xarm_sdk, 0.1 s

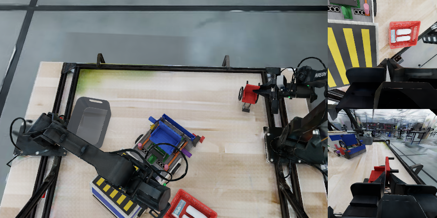R 212 -350 102, 18 93 -33, 98 -19 2, 7. L -230 55 181, -16 -20 -97, -58 -77 26, 1. Camera -309 -5 1013, 42 2 -91, 3 -100 -1
right.set_servo_cartesian([211.9, -349.9, 102.2, 176.3, -71.0, 82.7])
right.set_gripper_position(74)
left.set_servo_cartesian([-229.6, 54.8, 181.4, 165.0, 0.2, -37.1])
left.set_gripper_position(15)

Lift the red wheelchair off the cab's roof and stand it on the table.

right.set_servo_cartesian([210.3, -354.9, 90.0, 180.9, -72.2, 78.3])
right.set_gripper_position(0)
left.set_servo_cartesian([-227.9, 53.6, 182.2, 165.0, 0.0, -37.1])
left.set_gripper_position(13)
